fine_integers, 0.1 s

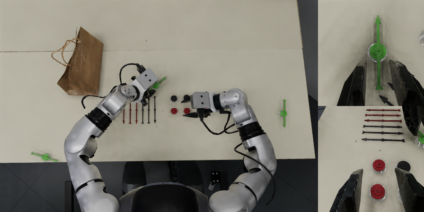R 283 -81 57, -7 81 -58, 100 7 -1, 37. L 363 33 28, 35 -48 -80, -79 -61 1, 26. Camera 149 7 860, 18 0 -98, -2 -100 0
28313,-8071,5651,-15783,-16853,-8046,3723,36320,3309,2836,24595,-12030,7996,2552

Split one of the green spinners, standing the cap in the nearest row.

28311,-8093,5643,-15781,-16841,-8047,3786,36136,3489,2374,24639,-12076,7849,2630
